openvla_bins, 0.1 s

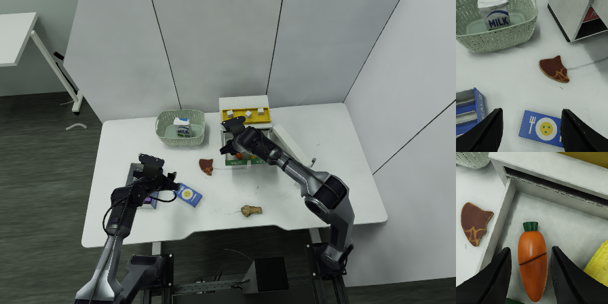R 30 -24 978, -16 5 99, 92 -35 17, 32. L -207 72 885, 23 -20 95, 95 28 -17, 48. Camera 1038, -2 -48 -88

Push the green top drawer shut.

135 141 122 136 134 142 47 128 128 128 128 128 128 123
